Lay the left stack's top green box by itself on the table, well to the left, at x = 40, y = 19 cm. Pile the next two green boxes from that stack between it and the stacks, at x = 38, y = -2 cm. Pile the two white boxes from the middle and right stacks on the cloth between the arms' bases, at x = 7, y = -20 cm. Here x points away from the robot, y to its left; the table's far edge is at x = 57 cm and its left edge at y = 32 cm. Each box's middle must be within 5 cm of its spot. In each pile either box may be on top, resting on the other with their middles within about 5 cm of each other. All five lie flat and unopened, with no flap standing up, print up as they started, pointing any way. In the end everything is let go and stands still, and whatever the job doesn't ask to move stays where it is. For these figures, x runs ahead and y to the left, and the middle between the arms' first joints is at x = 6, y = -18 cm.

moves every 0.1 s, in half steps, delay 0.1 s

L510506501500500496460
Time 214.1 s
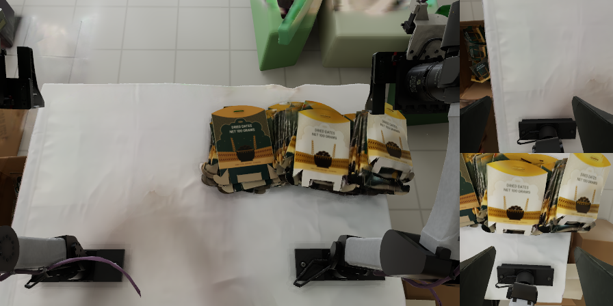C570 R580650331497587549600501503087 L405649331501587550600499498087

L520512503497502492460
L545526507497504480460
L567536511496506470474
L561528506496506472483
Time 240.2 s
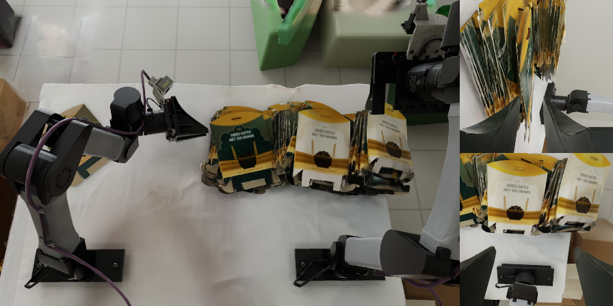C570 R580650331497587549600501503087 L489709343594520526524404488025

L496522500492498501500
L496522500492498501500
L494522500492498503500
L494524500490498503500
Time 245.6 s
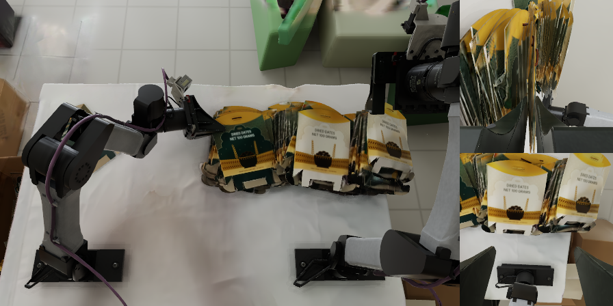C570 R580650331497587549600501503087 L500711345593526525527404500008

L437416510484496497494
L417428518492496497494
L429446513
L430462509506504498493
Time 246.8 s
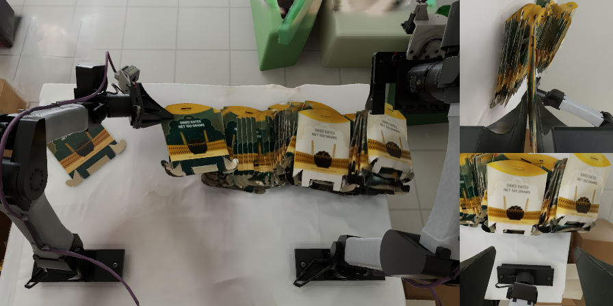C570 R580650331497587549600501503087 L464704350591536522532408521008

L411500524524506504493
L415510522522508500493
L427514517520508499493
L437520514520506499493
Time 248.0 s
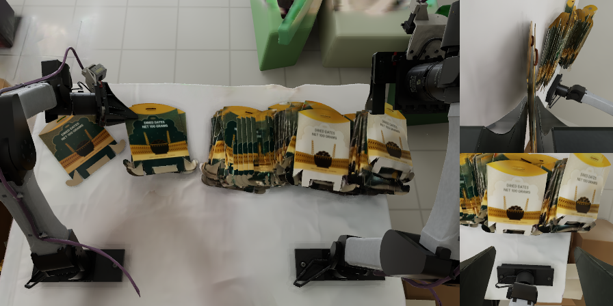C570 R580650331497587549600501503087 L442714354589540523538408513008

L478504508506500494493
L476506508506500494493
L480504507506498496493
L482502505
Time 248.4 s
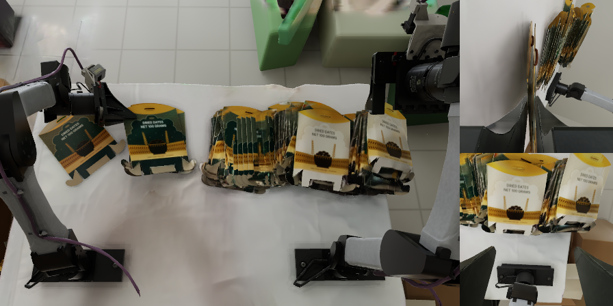C570 R580650331497587549600501503087 L441714355590537522536407512008

L484500503
L484500503
L484500503
L484500503
L488500503
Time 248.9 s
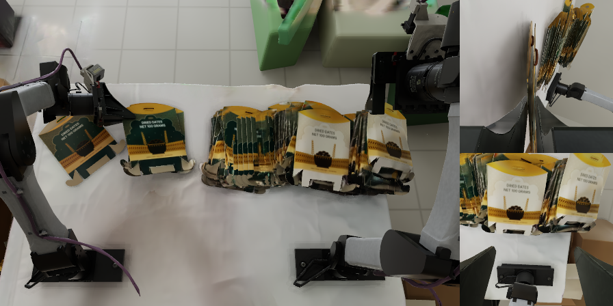C570 R580650331497587549600501503087 L440714355590537523536407511008

L494500500
hold
hold
hold
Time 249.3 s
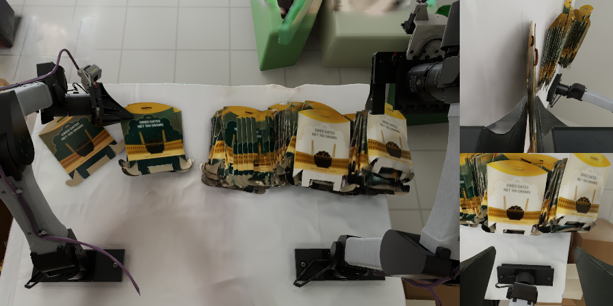C570 R580650331497587549600501503087 L439715355590537524535407511008

hold
hold
L500498502500500500517
L500498502500500500517
L500498502500500500514
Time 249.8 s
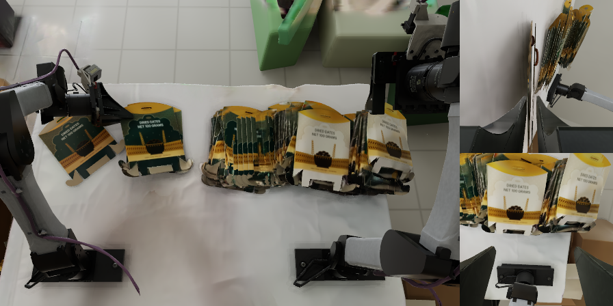C570 R580650331497587549600501503087 L439715355590536524535407511016

hold
hold
hold
R492512501498502498500 L498514498
R482524501494504498500 L494528498
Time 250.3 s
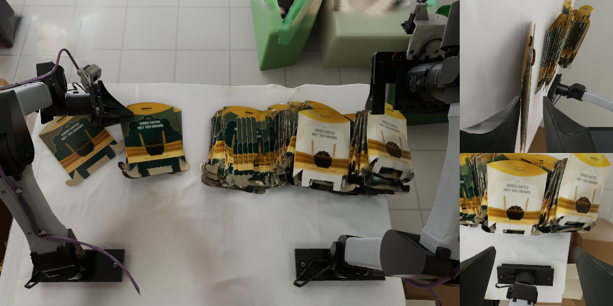C570 R580650331497587549600501503087 L439715355590537524535407511024

R468546502490508495500 L486536495
R458558501487512493500 L479532493
R466548496487514493500 L482520497
R468546494489516493500 L474504496506502502500
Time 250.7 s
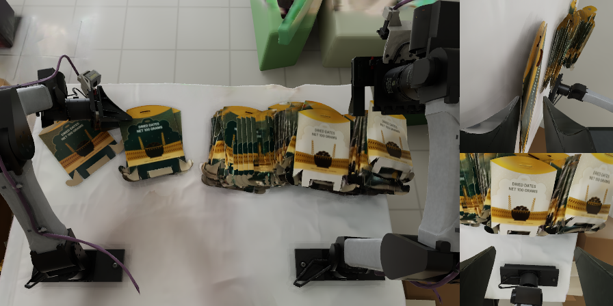C570 R573658333498590543600500504087 L437720355590537524534407513024

R466552498489518491500 L467494492506502502500
R464556497487518491500 L464492495508502501500
R464558499487518491500 L468480498512502501500
R462564505485520489500 L476470498510504503500
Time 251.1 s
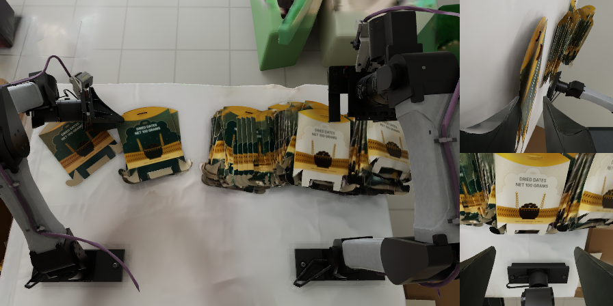C570 R566666332503593537600497500087 L432718353590537523534407516024

R466566504485518491500 L482466497510504503500
R464570507485520489500 L492456499512504503500
R460570505485520489500 L498446496512502503500
R462564505485518489500 L502440498512502505500
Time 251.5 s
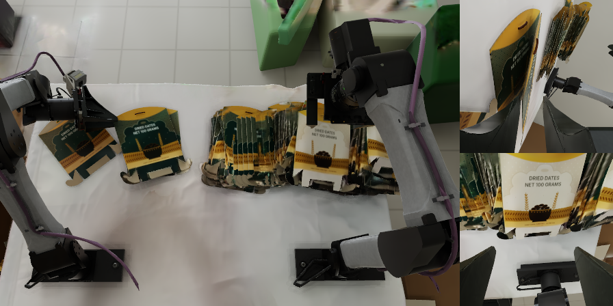C570 R559676333508595529600493495087 L429715352591536522533407516024

R464570503485518489500 L522432492512500505500
R464572505487516489500 L541434483512500505500
R468568502489514491500 L550442474
R474572502489514491500 L569450461494500500500
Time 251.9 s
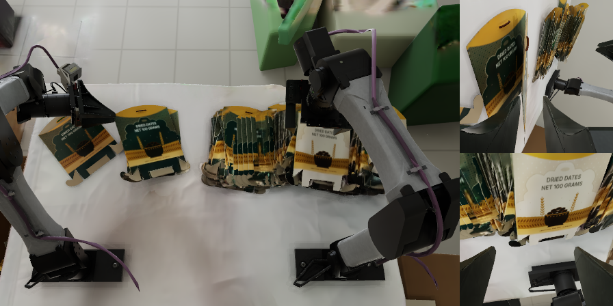C570 R552687334513597521599489491087 L431707352589537526536407509024

R480574499491512491500 L581458456492500501500
R484572499491510491500 L579462456488500501500
R494560494493508492500 L579460454486498501500
R500548496498506494500 L579464454486496501500
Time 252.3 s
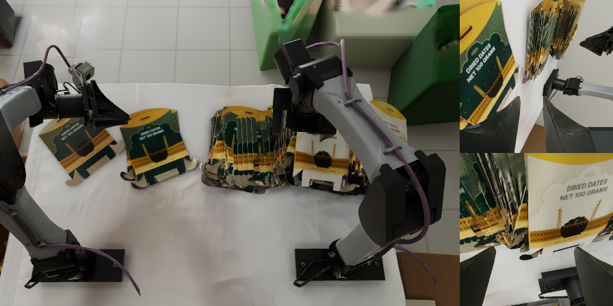C570 R547699334516598515598486487087 L443701347589537526537407506024

R502538496498504494500 L575468455484496501500
R504526496498504494500 L577466455484496501500
R504518496498502494500 L575470455484494503500
R504514496498502494500 L571472455486494503500
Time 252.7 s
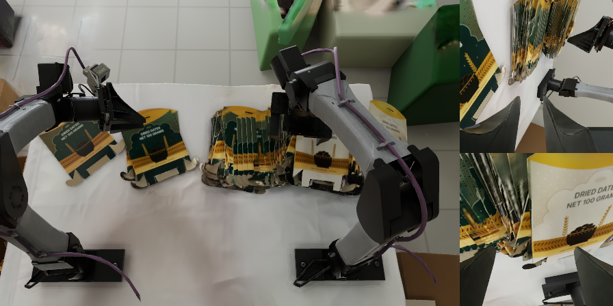C570 R547702334516598515598486486087 L453697343589538525538408506024

R504512498498502494500 L561476462486494503500
R504512498500502494500 L550482466486494503500
R504512498500502494500 L542488471488494503500
R504508498 L536490473492494503500
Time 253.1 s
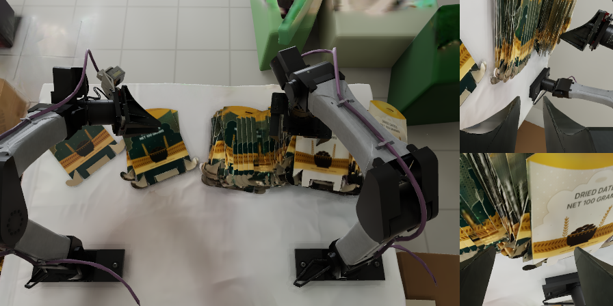C570 R547702334517597515598485485087 L462693339589540524538408510024

R502506498 L530490476496494502500
L525492478
L521492479
L521494479
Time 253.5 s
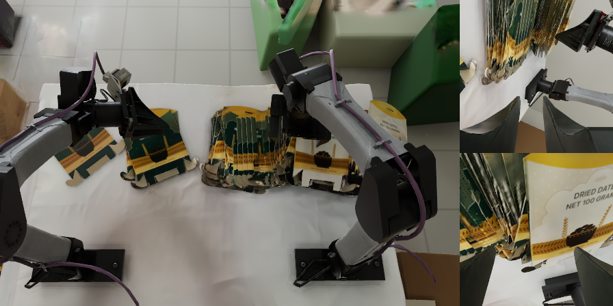C570 R548703334519597515597483485087 L467692337588540525539409512024

L523492478
L523492478
L517494481
L509496483
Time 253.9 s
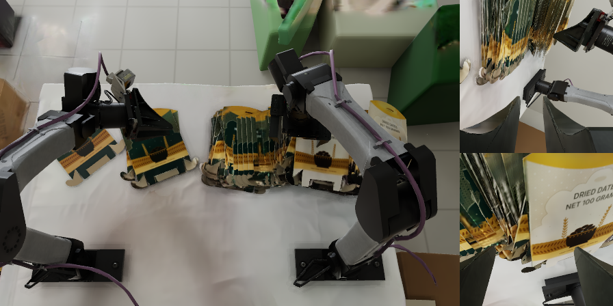C570 R548703334519597515597483485087 L469691336588541525539409513024

L507498485
L507498485
L505496484
L507496483
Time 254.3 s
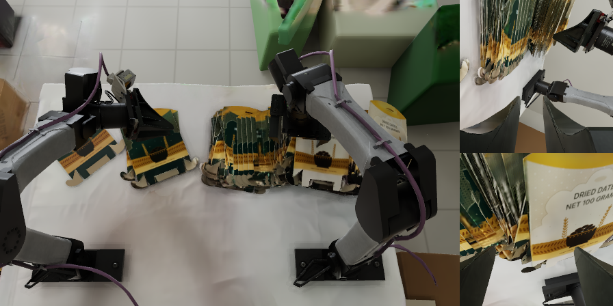C570 R548703334519597515597483485087 L469691336588541525539409514024

L505496488
L504500494
hold
hold
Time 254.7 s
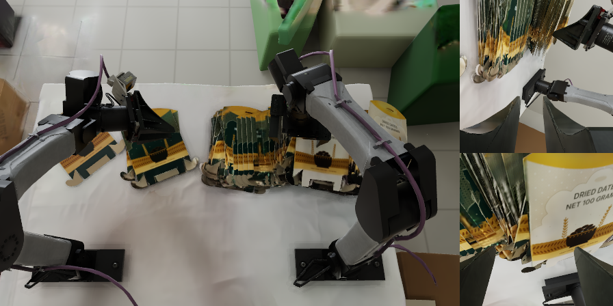C570 R548703334519597515597483485087 L470691334587541525539409513024

hold
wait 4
R498504502
R496510504498500502500
R494512504
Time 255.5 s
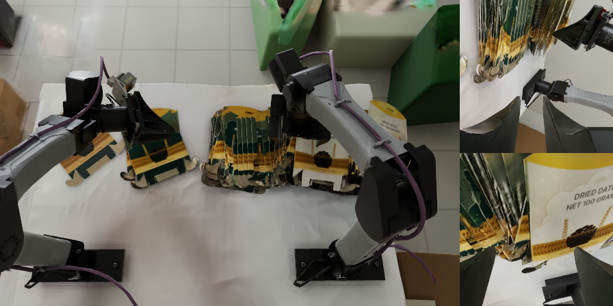C570 R547704334519597515597484485087 L470691334587541526539409513024

R494514504
R494514504500500504500
R494512502
R494514498
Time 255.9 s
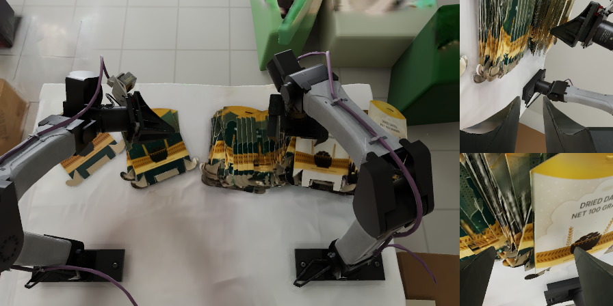C570 R547706335518597515597484484087 L470691334587541526539409513024

R494514500
R494514500
R494514500
R492516501
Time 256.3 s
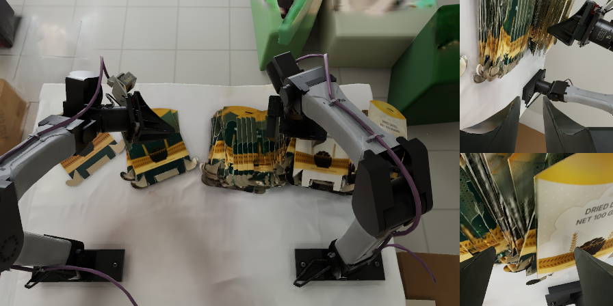C570 R546708336518597515598484485087 L470691334587541526539409513024

R494514498
R494516498
R494516498
R500500500500500500500
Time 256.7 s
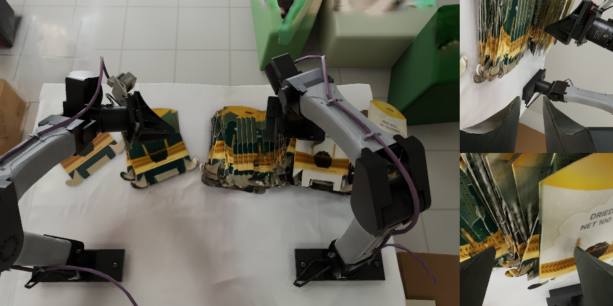C570 R546710336518597516598484485087 L470691334587541526539409513024

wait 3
R494504502
R490506503
R484504503
R476504504
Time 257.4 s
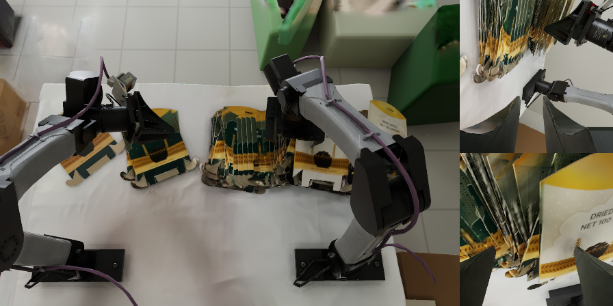C570 R546710336520597516597483485087 L470691334587541526539409513024

R468500504
R460498507500502506500
R450494507501504510500
R443492510501504512500
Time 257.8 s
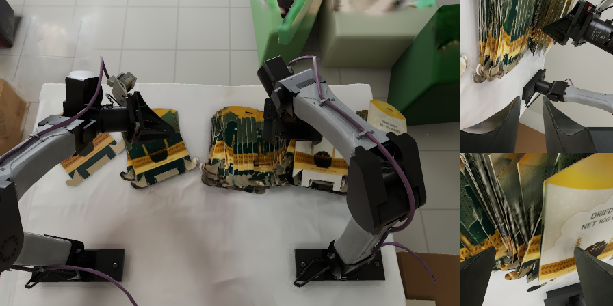C570 R545710336525596516597477487087 L470691334587541526539409513024

R441492510501504514500
R443492510501504514500
R451486509501504516500
R457482509501504516500
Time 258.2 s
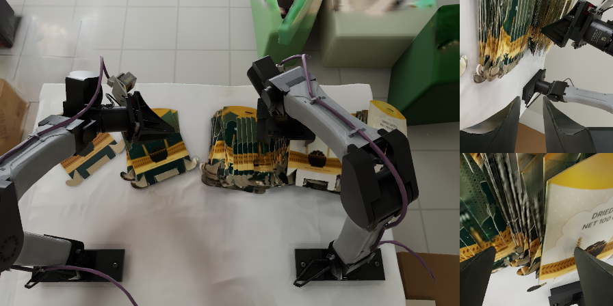C570 R542710336525596516596477487087 L470691334587541526539409513024

R470462504501504516500
R484442499501504512500
R510422497503504510500
R530408500509502509500
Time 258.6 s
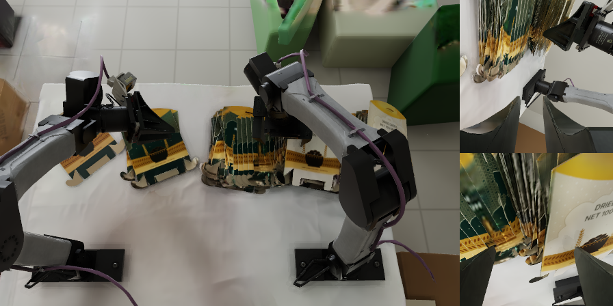C570 R539706335522597512597480487087 L470691334587541526539409513024

R524420506511502509500
R515436513513500509500
R503460514511498507500
R503470508508498505500
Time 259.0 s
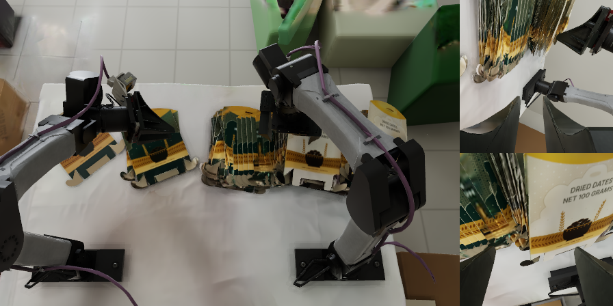C570 R542699334521597513597481485087 L470691334587541526539409513024

R503470508508498505500
R503470508506498506500
R503472508506500506500
R501480508506500506500
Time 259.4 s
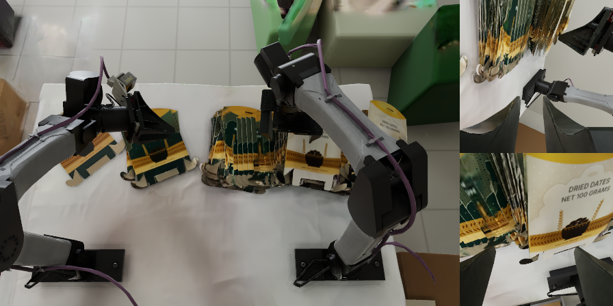C570 R542697335519597515597483485087 L470691334587541526539409513024

R500490504
hold
hold
hold
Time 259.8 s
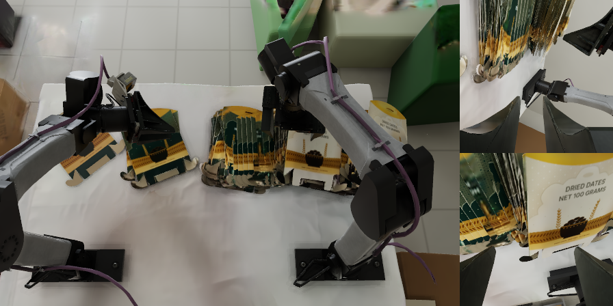C570 R542696335518597516598485485087 L470691334587541526539409513024

hold
R512496499502500500460 L514498503500504500500
R524490498502498500460 L528496504
R550480493506496502460 L555492508504510500500
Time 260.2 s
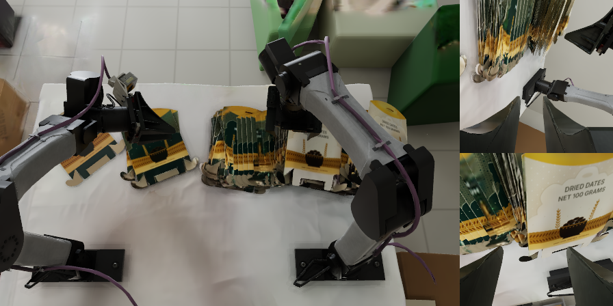C570 R543695335518597517598485485059 L471691333588541524539409512024

R569474489508492503478 L573490517504510500500
R565482485506492502486 L568492525500506502500
R565486485506488502500 L566496529498502502500
R567490483504486502500 L568496531498502502500
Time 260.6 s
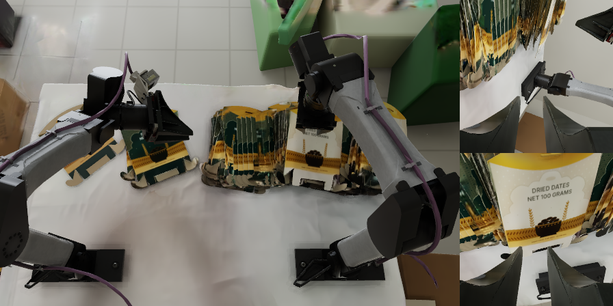C570 R554688335514596525598489485027 L483689332591539517539408503024

R573488483504488502500 L574496531500504502500
R573484485504486502500 L578496531500504502500
R573486485504484504500 L580496532502504502500
R569490485504484504500 L578496533500502502500
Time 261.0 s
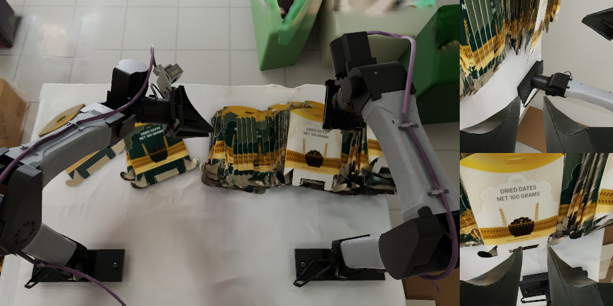C570 R566683334513594530599492486027 L494687333592538512538408499024

R569490485504482504500 L580498532500502502500
R567488487504482506500 L582498532502504502500
R565490487504482506500 L580498532502504504500
R564486492506480506500 L580502530502504504500
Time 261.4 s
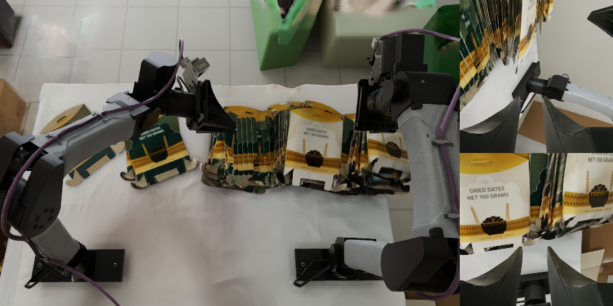C570 R582678331510593536599494488027 L509685335593537506537407492024

R562480494509478507500 L582506530502504504500
R560474498511480507500 L580512528502504504500
R550474501513480507500 L574524525
R536480503510480505500 L562532524498498504500
